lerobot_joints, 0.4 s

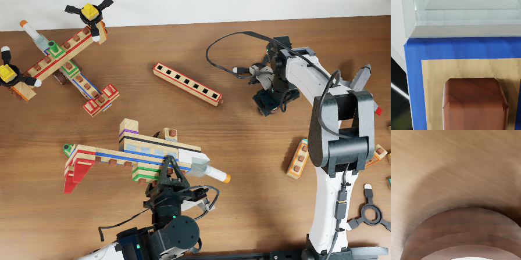R joints 4 133 99 -56 1 -23, 438 -215 15, 0 -1 -100, 47 -88 0, 76. L joints -72 60 16 22 -71 102, 222 90 198, 99 2 -13, -12 54 -83, 32. Camera 30 27 893, 36 -1 -93, -5 -100 -1
{"right_j1.pos": 4.2, "right_j2.pos": 132.7, "right_j3.pos": 99.3, "right_j4.pos": -56.3, "right_j5.pos": 0.6, "right_j6.pos": -23.0, "right_grip.pos": 79, "left_j1.pos": -71.7, "left_j2.pos": 60.4, "left_j3.pos": 15.9, "left_j4.pos": 21.7, "left_j5.pos": -71.4, "left_j6.pos": 102.3, "left_grip.pos": 33}

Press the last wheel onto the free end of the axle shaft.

{"right_j1.pos": 4.0, "right_j2.pos": 132.6, "right_j3.pos": 99.4, "right_j4.pos": -56.5, "right_j5.pos": 0.2, "right_j6.pos": -22.7, "right_grip.pos": 14, "left_j1.pos": -71.7, "left_j2.pos": 60.4, "left_j3.pos": 15.9, "left_j4.pos": 21.7, "left_j5.pos": -71.4, "left_j6.pos": 102.3, "left_grip.pos": 0}
